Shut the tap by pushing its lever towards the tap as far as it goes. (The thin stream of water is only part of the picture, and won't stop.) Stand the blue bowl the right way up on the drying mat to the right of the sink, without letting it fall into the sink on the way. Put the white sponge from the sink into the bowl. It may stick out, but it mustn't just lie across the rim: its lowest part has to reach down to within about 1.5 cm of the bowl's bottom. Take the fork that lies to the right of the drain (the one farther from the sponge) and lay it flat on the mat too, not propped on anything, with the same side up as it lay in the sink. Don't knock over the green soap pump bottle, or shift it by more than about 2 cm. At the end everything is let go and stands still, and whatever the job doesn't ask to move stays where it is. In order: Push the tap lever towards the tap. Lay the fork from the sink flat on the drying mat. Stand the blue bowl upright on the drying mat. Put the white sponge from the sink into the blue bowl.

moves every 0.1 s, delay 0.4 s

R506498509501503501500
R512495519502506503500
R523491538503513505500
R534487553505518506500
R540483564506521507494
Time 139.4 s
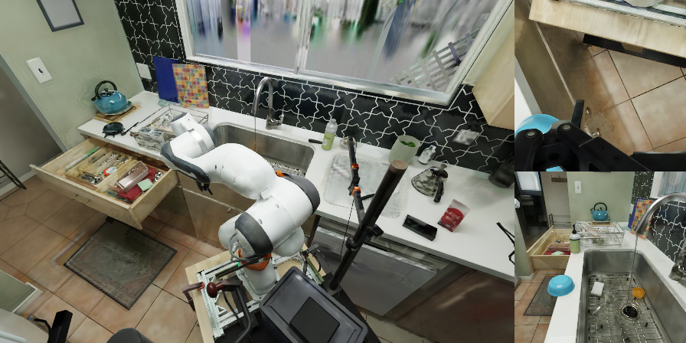C544 R462691420532594491424520438088e513614333

R542481569506523507494
R537481563504521506477
R532483556503519505482
R525486546502515503463
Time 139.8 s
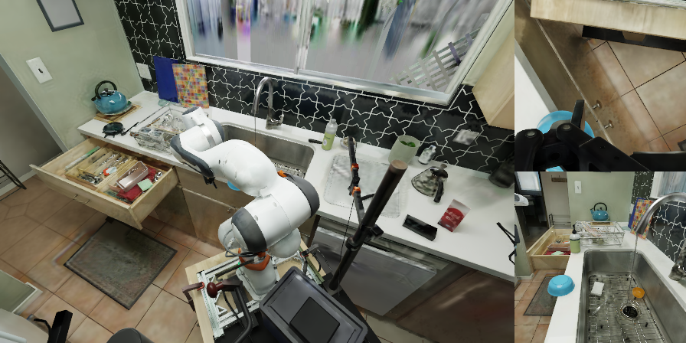C544 R470689432525597491415517450087e511613334

R520488539502512502473
R518489534502511501461
R518489532502511501470
R522488537503513501463
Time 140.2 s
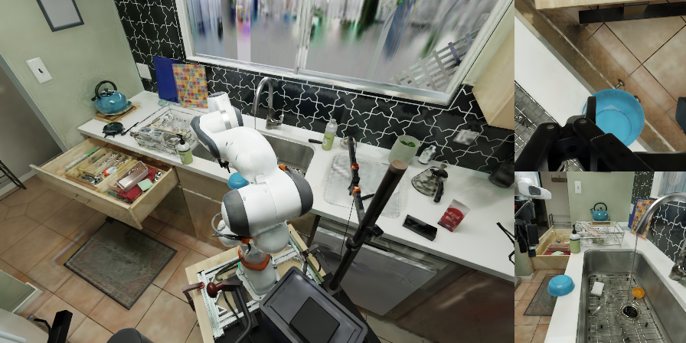C544 R480685448515599491406511468062e506610339

R526486543503516502472
R534484556504520504476
R540482566505523505485
R541481570505525506495
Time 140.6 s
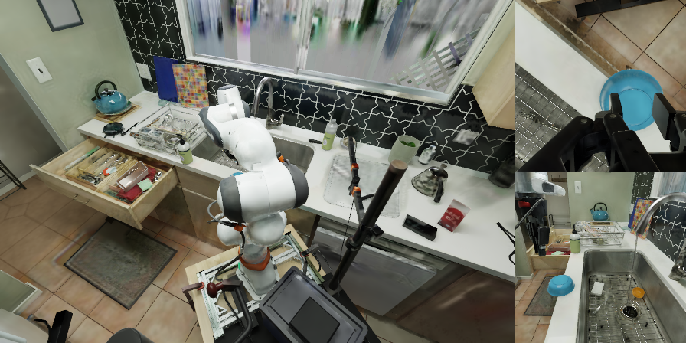C544 R485683457511599492403509478025e504607346

R539482569504525506500
R530484558503521505500
R522487548502516504500
R512491532501511503500
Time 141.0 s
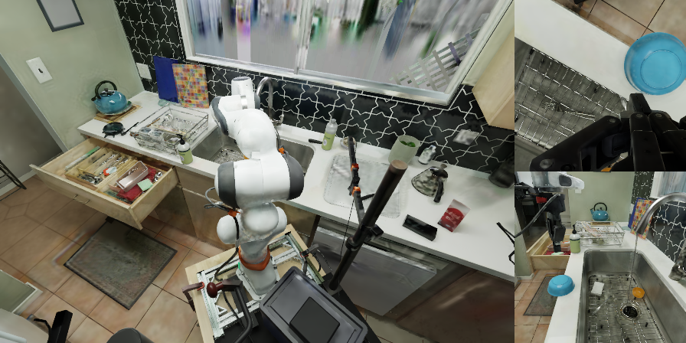C544 R496679472505600497400505499000e502605354

R505493519500507502500
R501494511500504501500
R500495506
R500495504
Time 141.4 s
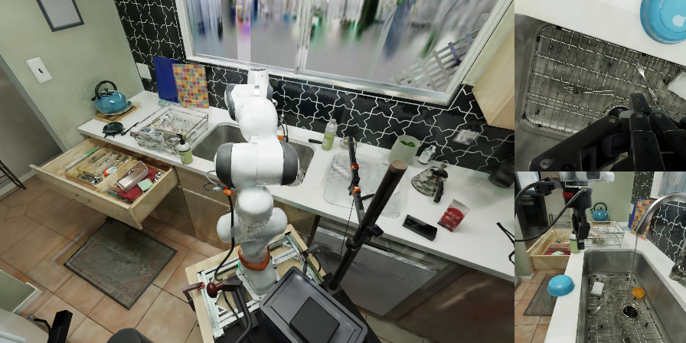C544 R504676486501600500401501516000e500603365

R500495503
R501496502
R501498501
hold
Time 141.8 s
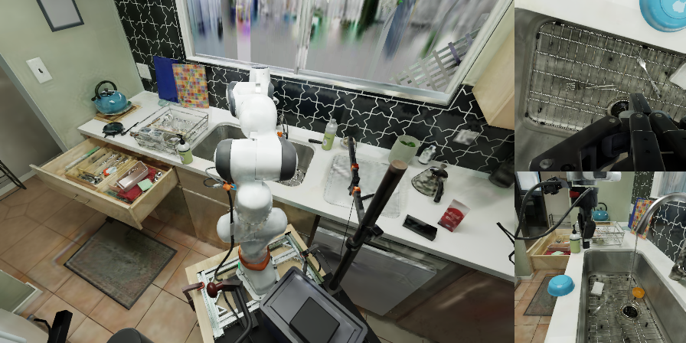C544 R504675488501600500402501518000e500603368

hold
hold
hold
hold
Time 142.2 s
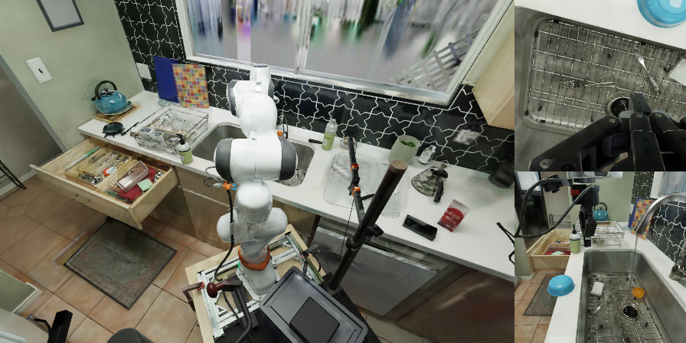C544 R504674489500600501402500519000e500603369

hold
R506503510502499500500
R511506520505498500500
R522513541509496500500
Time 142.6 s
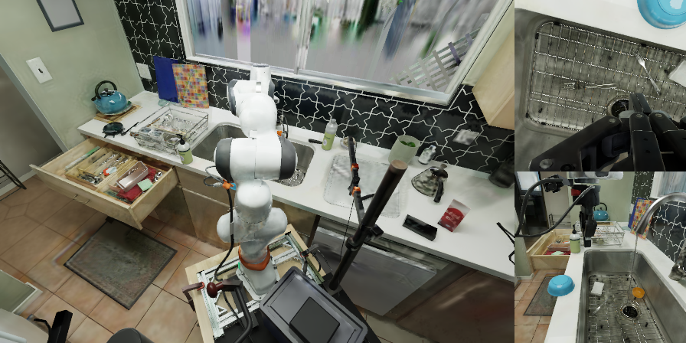C544 R504674489500600500402500519000e500603369

R531518557512493500500
R538522568515491500500
R542524575516491499500
R542524577516491498500
R542522578517490497500
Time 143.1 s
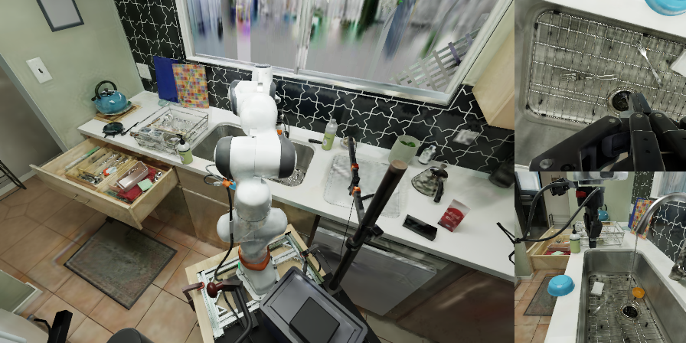C544 R508676497500600506402499518000e500603373

R542521579517490497500
R542520579518490496500
R544520579518490496500
R544520579519490496500
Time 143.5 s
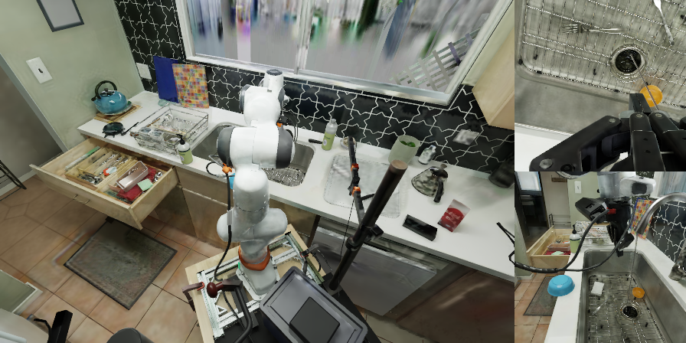C544 R520683518498597523401496511000e500604386

R545520580519490496500
R545519581520489496500
R544518580521489496500
R543518580522489496500
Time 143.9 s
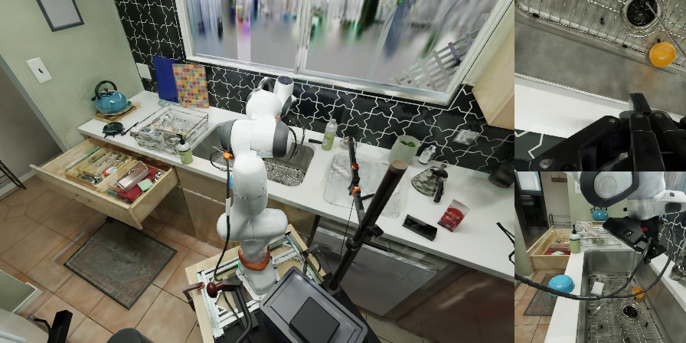C544 R532690540496592540400495502000e500609402

R537514570520490496500
R531511561518492496500
R514504550513495496500
R499498542509496496500
